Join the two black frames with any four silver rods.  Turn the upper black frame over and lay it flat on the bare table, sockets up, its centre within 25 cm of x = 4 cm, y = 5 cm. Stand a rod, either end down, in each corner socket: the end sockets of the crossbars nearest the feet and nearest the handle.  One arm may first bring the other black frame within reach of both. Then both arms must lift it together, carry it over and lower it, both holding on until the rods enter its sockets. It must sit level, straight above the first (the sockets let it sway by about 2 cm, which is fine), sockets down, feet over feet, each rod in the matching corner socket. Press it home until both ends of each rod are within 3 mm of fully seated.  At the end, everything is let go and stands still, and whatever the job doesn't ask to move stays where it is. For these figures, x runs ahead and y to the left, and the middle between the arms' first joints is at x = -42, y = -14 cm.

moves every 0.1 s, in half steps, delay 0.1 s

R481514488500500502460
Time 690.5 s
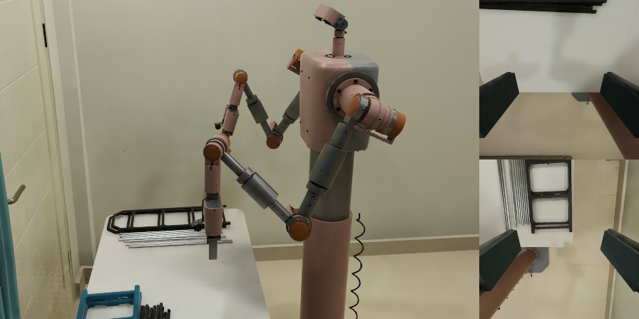C520 R483681797472596496491502600078e541681815 L480690590497600501489499599078e542671588

R460526474498500504460
R434550458496500504475
R413566445495500506491
R407574439495498506500
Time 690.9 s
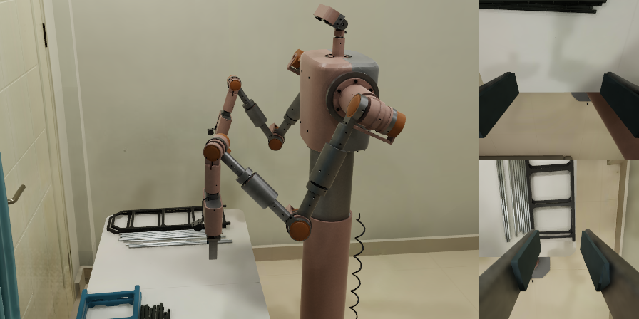C520 R473688792470595495492503600037e542682812 L480690590497600501490499599078e542671588

R410574437495498506500
R414576438495498510500
R418578436497498514500
R426586433498498518500
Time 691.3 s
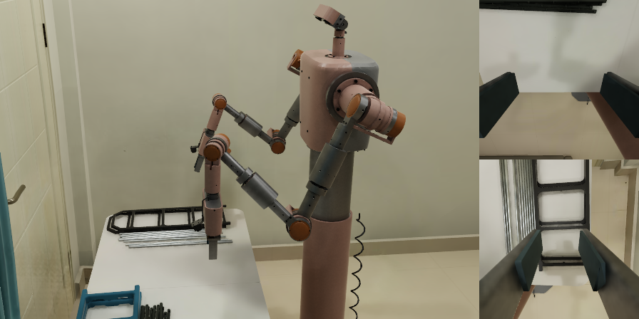C520 R454705781464593493492505600034e545684806 L480690590497600501490499599078e542671588

R430588431500498522500
R438592430502496526500
R440594430501496528500
R446598431501496528500
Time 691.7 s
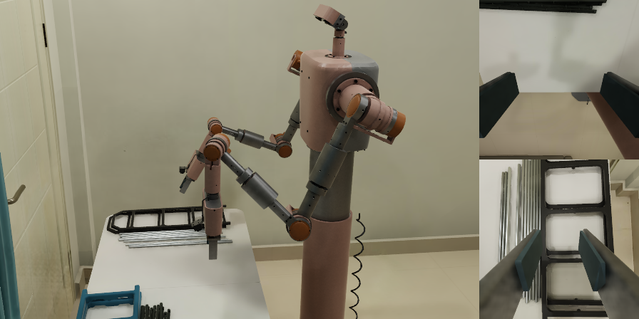C520 R440724769449586493490502599034e551686800 L480690590497600501490499599078e542671588

R448596431501496528500
R468572453500496516500
R488548475499498506500
R493518489
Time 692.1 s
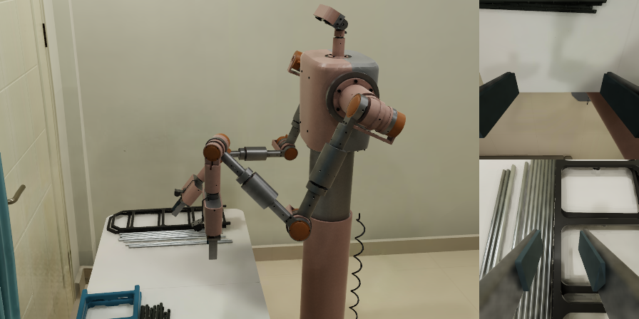C520 R433742759438578493487499599034e555687796 L480690590497600501490499599078e542671588

R493498493
R494492495
R494490495
R494490495
R495492493
R496494496
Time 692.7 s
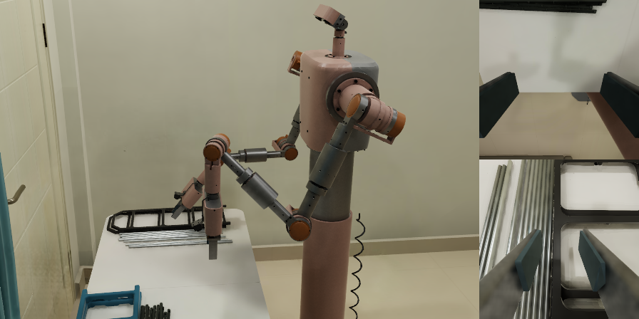C520 R432744759437578493488499599034e556687795 L480690590497600501490499599078e542671588

R498496498
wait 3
R500508498
R498518498
R500536496
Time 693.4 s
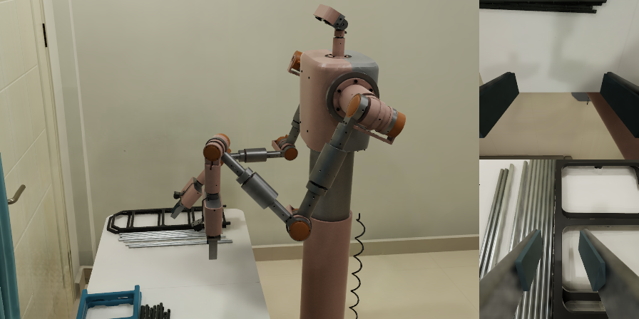C520 R432744758437577493488499599034e555687795 L480690590497600501490499599078e542671588

R501548494
R502544496500500500500
R500536498
R500524500
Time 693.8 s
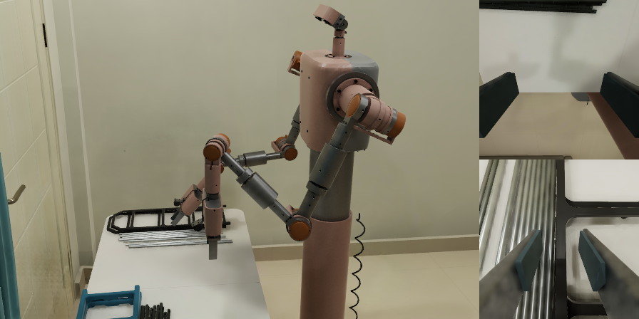C520 R432752757436577492488500599034e555687795 L480690590497600501490499599078e542671588

R500516500
R500508500500500500465
R500504500500500500465e497500512
R500502500500500500485e497500514
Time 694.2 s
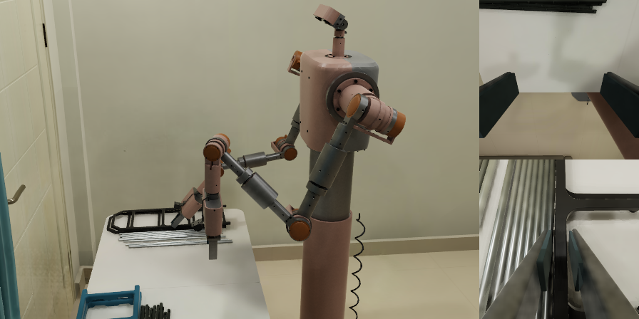C520 R432755757436577492488500599013e555687795 L480690590497600501490499599078e542671588

R500502500500500500490
R500490500500500500490
R500478500500500500490
R505454490490500499490
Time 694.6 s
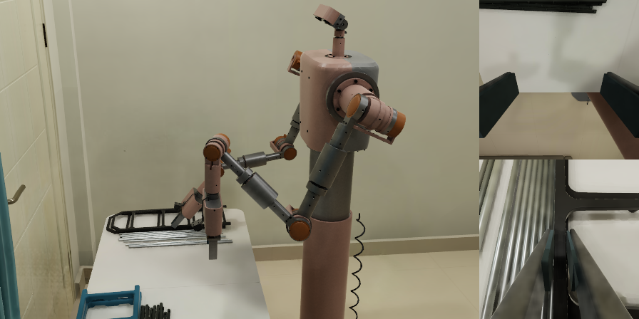C520 R432754756437577492488500599011e554687796 L480690590497600501490499599078e542671588

R510436481480498496490
R519420466465496491490 L492504523501506506460
R526412454453494487490 L485508547503510512460
R526408454447494487490 L476514586506518519475e520524542
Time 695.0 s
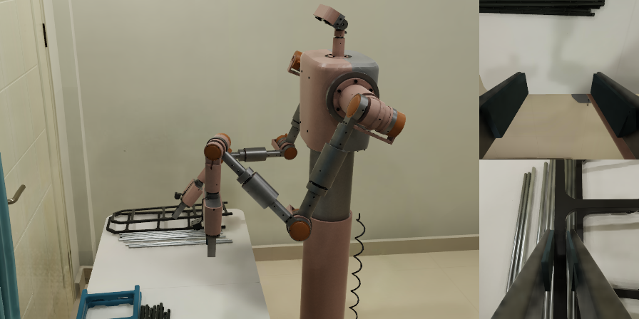C520 R435740750441577476486520597011e555687798 L479690592494600501491498600051e543672589

R528412458447496485490 L467520613510524525492e528528547
R526414464447496485490 L464522627511528529495
R523416466447494485490 L466522625511528529500
R521420470447496485490 L468522624511528527500
